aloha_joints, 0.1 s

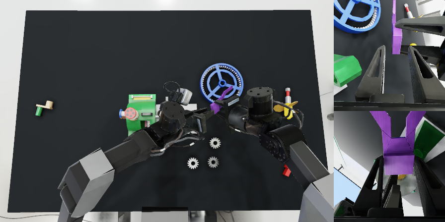R joints 21 94 -92 31 9 86, 431 -157 161, 41 46 -79, -79 -26 -56, 34. L joints -53 118 -106 0 -1 -32, 416 -124 170, 42 -78 -47, -31 -61 73, 26. Camera 325 3 853, 14 0 -99, 0 -100 0
[-0.926, 2.063, -1.843, -0.002, -0.014, -0.556, 0.27, 0.372, 1.633, -1.612, 0.540, 0.161, 1.503, 0.36]

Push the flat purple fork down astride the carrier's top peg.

[-0.927, 2.072, -1.858, 0.004, -0.013, -0.556, 0.26, 0.372, 1.633, -1.612, 0.540, 0.161, 1.503, 0.00]
